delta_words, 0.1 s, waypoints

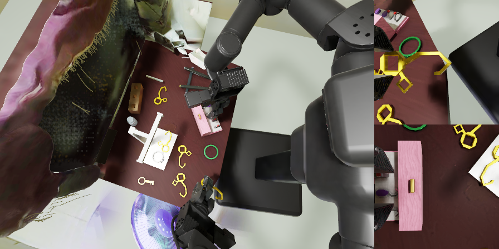R 85 739 263, -15 99 -3, -31 -2 95, 43. L 60 721 -26, 17 86 48, -64 47 -61, 34. Camera 859, 0 97 26, 100 0 0

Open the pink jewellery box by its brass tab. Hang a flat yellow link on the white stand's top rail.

R right 31 up 3 away 5 tipnear 1 ccw 1 open 9 L left 18 up 15 near 11 tipaway 2 ccw 9 tipright 7 close 34
